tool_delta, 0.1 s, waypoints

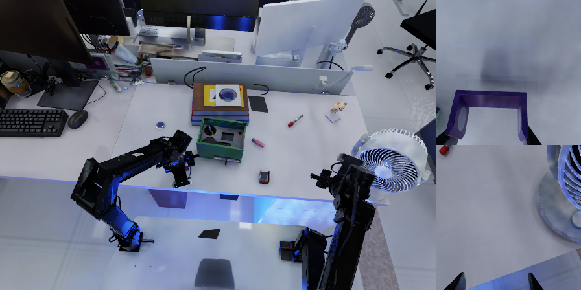R 402 725 317, 29 71 64, 91 0 -41, 44. L -129 884 445, 7 95 29, -96 14 -22, 46. Camera 932, 2 85 52, 100 -2 0

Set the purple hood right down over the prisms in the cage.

R499500500501500500499 L505502501503525484489
